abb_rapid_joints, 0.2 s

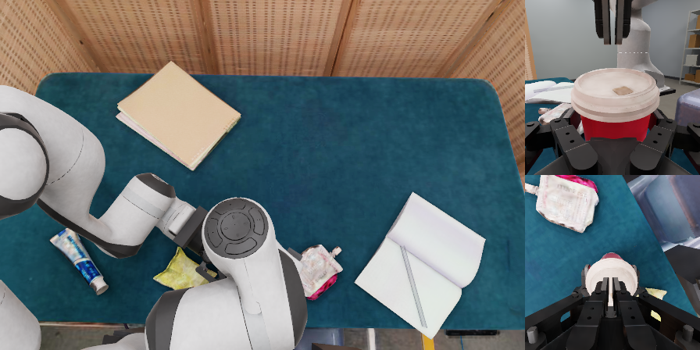R joints 1 -38 53 -160 39 128 94, 224 16 177, 0 0 -100, -89 46 0, 6. L joints 23 35 -21 -145 -55 101 128, 228 22 83, -47 -88 -3, -88 47 -1, 74. Camera 143 -20 861, 37 4 -93, 10 -99 0
T_ROB_R: MoveAbsJ [1.2,-38.2,53.0,-160.4,38.8,128.0,93.9], vmax, fine, tool0;
T_ROB_R: g_MoveTo 5.8;
T_ROB_L: MoveAbsJ [23.1,35.4,-21.0,-145.2,-54.9,100.6,127.6], vmax, fine, tool0;
T_ROB_L: g_MoveTo 73.7;

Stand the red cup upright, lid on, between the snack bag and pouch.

T_ROB_R: g_MoveTo 5.6;
T_ROB_L: MoveAbsJ [23.6,32.8,-20.7,-146.0,-54.7,99.4,126.5], vmax, fine, tool0;
T_ROB_L: g_MoveTo 73.4;
